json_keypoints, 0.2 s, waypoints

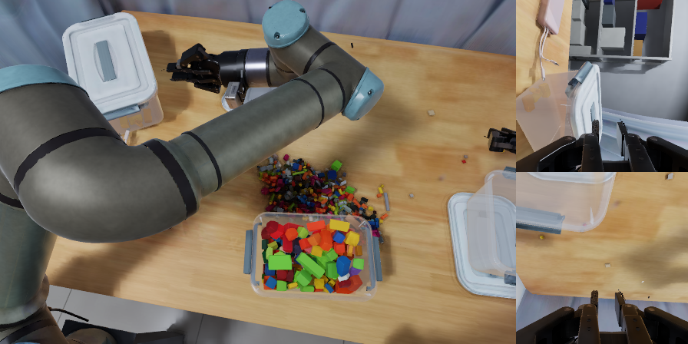R 594 -431 202, 70 10 -70, -14 99 0, 22. L 614 273 234, -3 98 -20, -7 20 98, 23. Camera 151 3 804, 41 8 -91, 17 -98 0
{"right": {"points": [509.1, -443.5, 286.0, 596.5, -452.3, 201.6, 590.6, -410.6, 201.6]}, "left": {"points": [617.5, 155.4, 258.4, 612.7, 277.2, 254.9, 615.6, 268.5, 212.8]}}

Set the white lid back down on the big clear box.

{"done": true}
